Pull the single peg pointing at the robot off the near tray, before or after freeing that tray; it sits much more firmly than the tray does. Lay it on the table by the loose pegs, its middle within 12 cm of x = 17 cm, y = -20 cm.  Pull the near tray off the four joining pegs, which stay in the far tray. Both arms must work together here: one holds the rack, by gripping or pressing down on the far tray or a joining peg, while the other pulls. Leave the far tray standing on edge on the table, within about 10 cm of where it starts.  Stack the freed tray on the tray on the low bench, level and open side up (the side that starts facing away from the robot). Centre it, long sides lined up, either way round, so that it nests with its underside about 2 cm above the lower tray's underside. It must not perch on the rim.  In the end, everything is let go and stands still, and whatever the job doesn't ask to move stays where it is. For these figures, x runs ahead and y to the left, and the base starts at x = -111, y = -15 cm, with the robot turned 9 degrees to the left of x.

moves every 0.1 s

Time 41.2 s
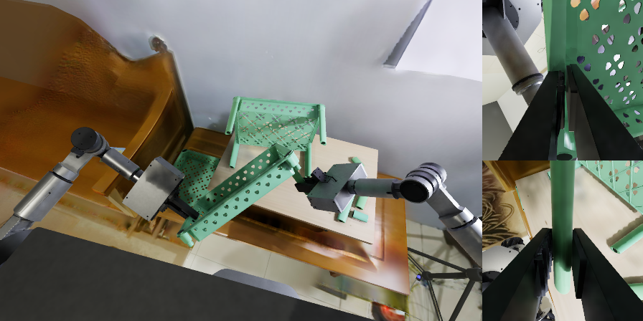C557 R549657331448573544569506572017e635615247 L472645301577544454563448558003e383618272 E514557

R501503502495507503500e495503497
R503506503491514507500e490505494
R506509504487520510500e488507489
R508513502483524511500e484508488
R509516501481528513500e482508486
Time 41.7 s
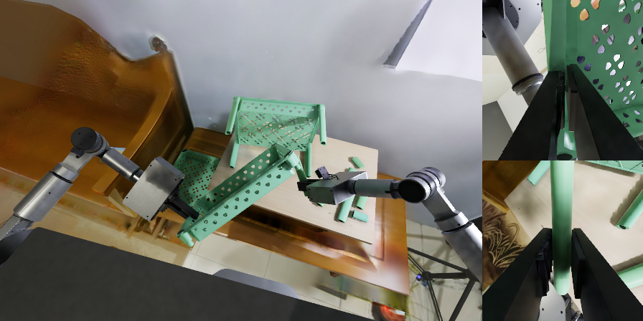C557 R552661333451575544586532540015e629618243 L472645301577544454563448558003e383618272 E514557

R510519499480530513500e481508484
R511522496480529513500e480507484
R510522494480529513500e481506484
R510522492481527511500e482505486
R508519491484522509500e485504488
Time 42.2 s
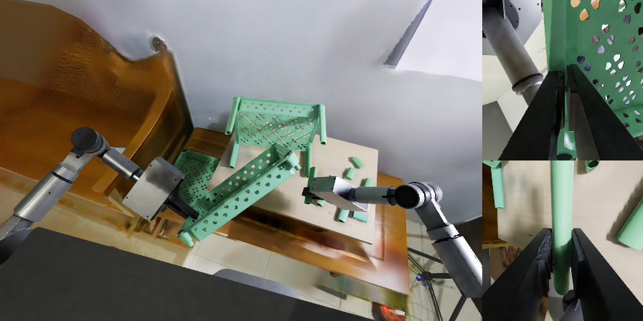C557 R558672329456580540580556477015e620621235 L472645301577544454563448558003e383618272 E514557

R506515492488517507500e489502490
R503509495493510504500e494501494
R501504498497503501500e498500498
hold
hold
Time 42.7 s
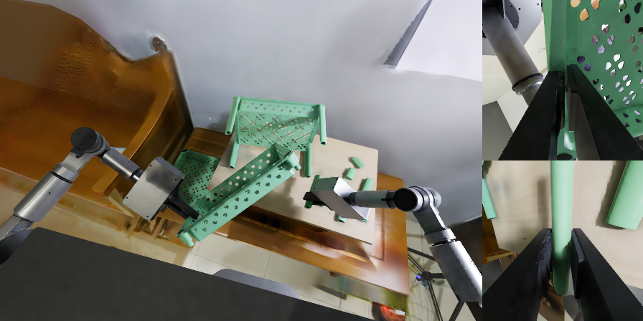C557 R559676327456582538573557463015e617622233 L472645301577544454563448558003e382617272 E514557

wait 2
L494506504500498504498e496498500
L479521517501492512498e486494498
L457536532503485522498e474488496
L437543543505479528498e465483494
L423540549507477530498e461478493
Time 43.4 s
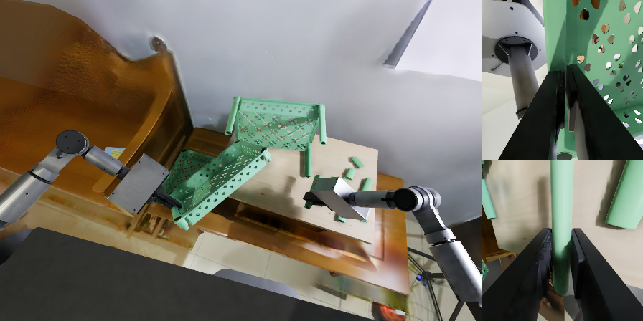C557 R559676327456582538573557462015e617622233 L451660316566572477561467572003e372612270 E514557

L416530549509478529498e462475494
L422517545511480524498e466475494
L437507535509485518498e473479495
L461501521506492511498e484486499
L486499508503497504498e494495499
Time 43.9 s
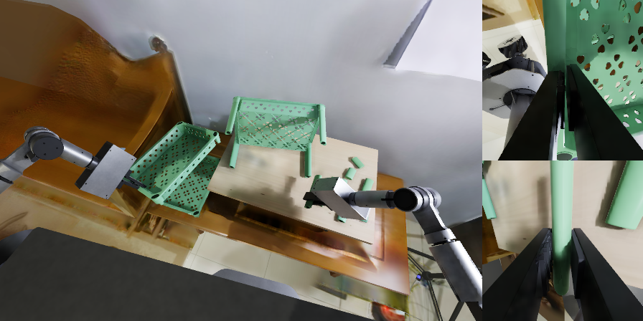C557 R559676327456582538573557462015e617622233 L420666335540591505549474583003e358602268 E514557

L497500501
hold
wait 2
L501505502499499500498e501501502
L502519506498495502498e505505506
L503537510497490505498e510509509
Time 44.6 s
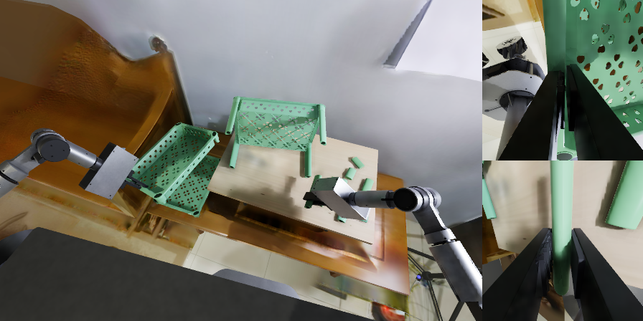C557 R559676327456582538573557462015e617622233 L421672337538592506544476586003e359603270 E514557

L504553512497488507498e515512512
L506563512498488508498e519514515
L507568510500489510498e521514517
L507568509502491511498e524514519
L508563507503495510498e525513519
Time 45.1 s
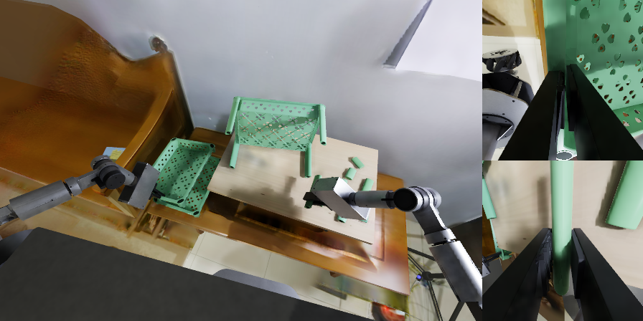C557 R559676327456582538573557462015e617622233 L424706344519597513528482594003e370610278 E514557

L508555508505498509498e525512518
L508545509506500508498e523509516
L509535507506502506498e520507514
L509523507506503504498e516505510
L504513503503502503498e509503506
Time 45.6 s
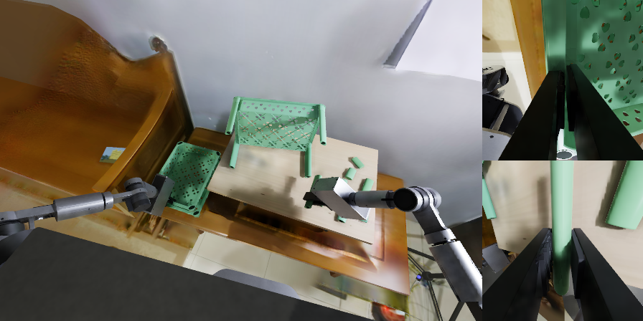C557 R559676327456582538573557462015e617622233 L428726348508597524532475591003e380614286 E514557

L501505501e504501503
hold
hold
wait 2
R500503500 L502503500
R500505500 L503507500499500499498
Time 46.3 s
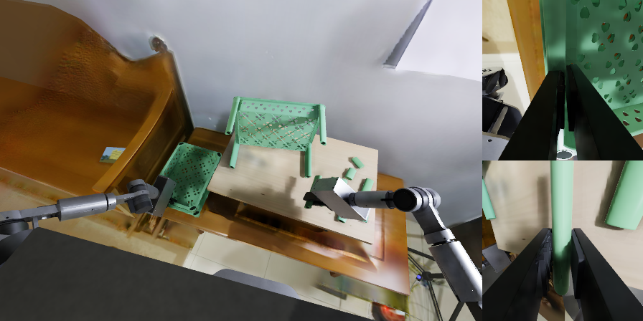C557 R559677327457582538573556462015e617622233 L428728348508597524532475591003e382615286 E514557

R500505500 L503508500
R500505500 L502506500
R500505499 L501506500
R500505499 L500506500
R500504500 L500505500
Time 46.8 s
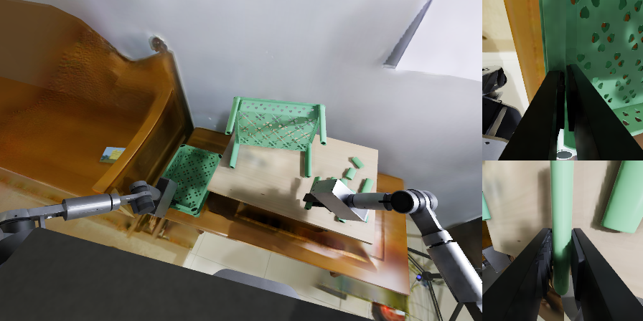C557 R559680327457582538574556462015e616622233 L429731348509597523532475591003e384616287 E514557

R500503500 L500505500
R500503500 L500504500
R500503500 L500503500
R500503500 L500503500
R500503500 L500503500
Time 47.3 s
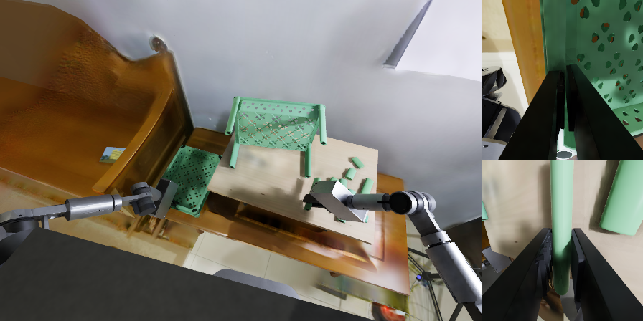C557 R560681328457582538574556462015e616622233 L429733348509597523532475592003e385616288 E514557

R500502500 L501503500
R499502500 L500503500
R500502499 L500503500
R500502500 L500503500
R500502500 L500503500
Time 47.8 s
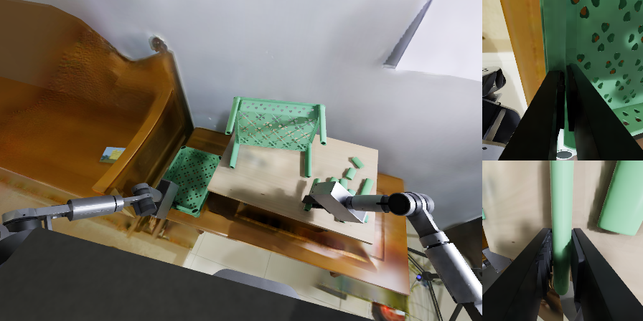C557 R560683327457582538574556462015e616622233 L429735348509597523532475591003e387616288 E514557

R500502500 L500503500
R500503500 L500503500
R500503500 L500503500
L500503500
hold
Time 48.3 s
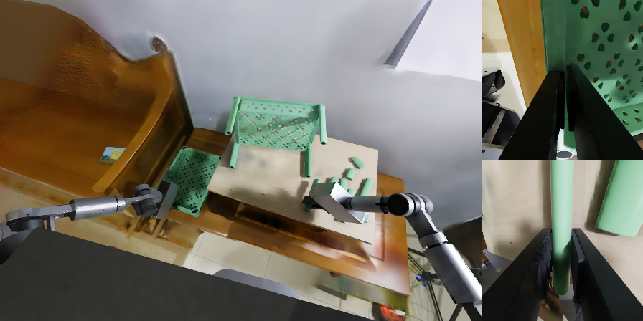C557 R560684327457582538574556462015e616622233 L429736348509597524532475591003e388617288 E514557

hold
hold
hold
R500500500500500500514 L500500500500499500514
L500500500500499500512
R500500500500500500493
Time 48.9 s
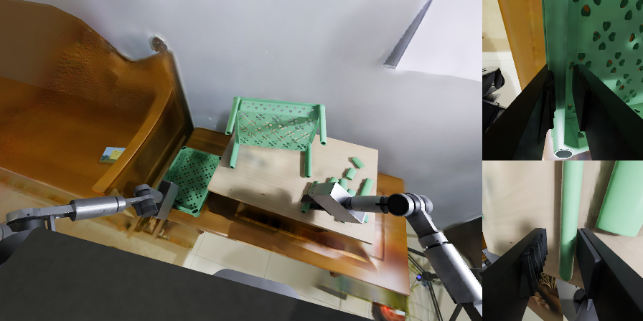C557 R559684327457582538574556462026e616622233 L429736348509597523531475592015e388617288 E514557

R500500500500500500492
hold
hold
hold
hold
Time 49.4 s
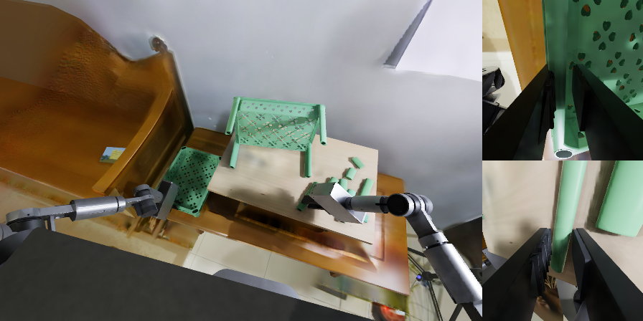C557 R559684327457582538574556462021e616622232 L429736348509597523531475592015e387617288 E514557

R503493497500500500512 L499492498500500500507
R507486494500500500512 L499484497500500500507
R509478491501500501509 L499476495500500500512
R513473488501501500506 L497471493500500500510
R513471488500501500505 L499473493500500500508
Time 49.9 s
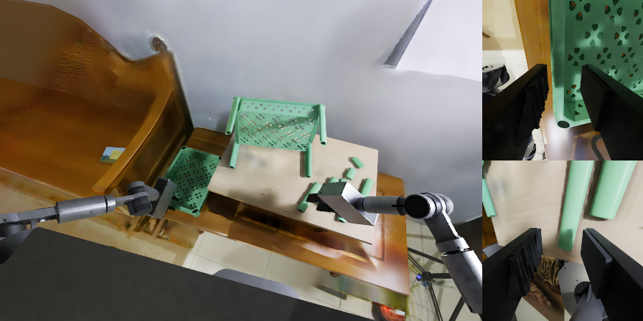C557 R563673323456582538573557462040e620622228 L429726345509597523532475592034e380615285 E514557

R513470489 L498476494500500500506
R513470488 L498477494500500500508
R513470488 L497478494500500500507
R507483494 L499488497
R502496499 L499498500
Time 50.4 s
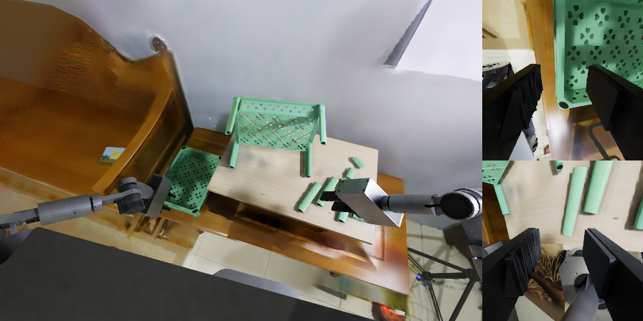C557 R569660318456581538573557462042e625621226 L428716343509597523532475592044e374612282 E514557

hold
hold
hold
hold
hold
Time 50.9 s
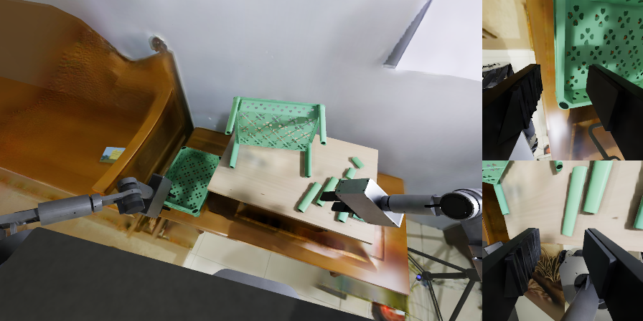C557 R569660318456581538573557462042e625621226 L428716343509597523532475592044e374612282 E514557

hold
hold
hold
hold
hold
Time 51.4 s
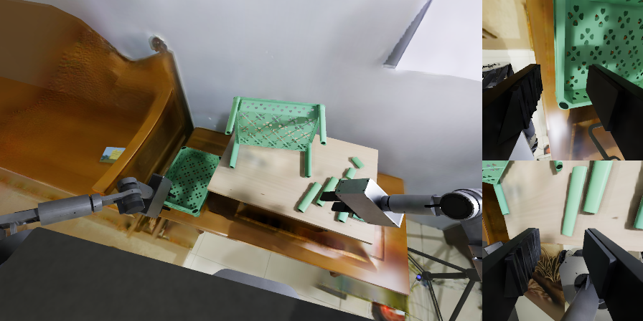C557 R569660318456581538573557462042e625621226 L428716343509597523532475592044e374612282 E514557

hold
hold
